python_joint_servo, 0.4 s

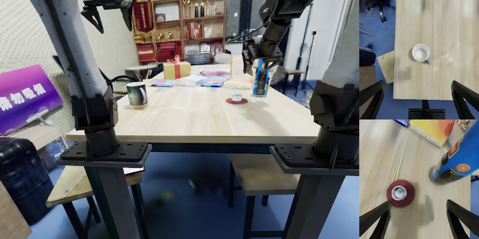R joints 7 86 59 -26 -2 -5, 391 -196 136, 60 11 -79, 20 -98 2, 81. L joints 13 77 98 -83 6 11, 279 298 305, 47 1 -88, 1 -100 -1, 98. Camera -314 14 231, 91 13 -40, 12 -99 -6
right.servo_j([0.117, 1.494, 1.037, -0.455, -0.033, -0.082])
right.gripper.move(0.081)
left.servo_j([0.234, 1.352, 1.717, -1.456, 0.097, 0.197])
left.gripper.move(0.098)

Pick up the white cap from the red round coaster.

right.servo_j([0.211, 1.550, 0.869, -0.216, -0.010, -0.028])
right.gripper.move(0.080)
